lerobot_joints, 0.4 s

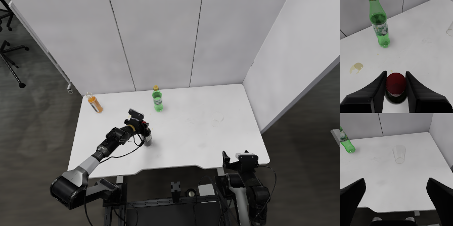R joints -4 1 -29 3 65 0, 103 -303 249, 86 3 -51, -2 -100 -9, 99. L joints -33 72 -48 1 25 0, 301 124 230, 60 -38 -71, -54 -84 0, 29. Camera -136 -6 1068, 51 -1 -86, -6 -100 -3
{"right_j1.pos": -4.2, "right_j2.pos": 0.6, "right_j3.pos": -28.7, "right_j4.pos": 3.2, "right_j5.pos": 64.9, "right_j6.pos": 0.0, "right_grip.pos": 100, "left_j1.pos": -33.1, "left_j2.pos": 71.5, "left_j3.pos": -48.1, "left_j4.pos": 0.9, "left_j5.pos": 25.1, "left_j6.pos": 0.3, "left_grip.pos": 29}

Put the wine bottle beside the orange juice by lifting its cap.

{"right_j1.pos": -4.2, "right_j2.pos": 0.6, "right_j3.pos": -28.7, "right_j4.pos": 3.2, "right_j5.pos": 64.9, "right_j6.pos": 0.0, "right_grip.pos": 100, "left_j1.pos": -33.0, "left_j2.pos": 69.6, "left_j3.pos": -50.5, "left_j4.pos": 0.3, "left_j5.pos": 24.6, "left_j6.pos": 1.2, "left_grip.pos": 0}
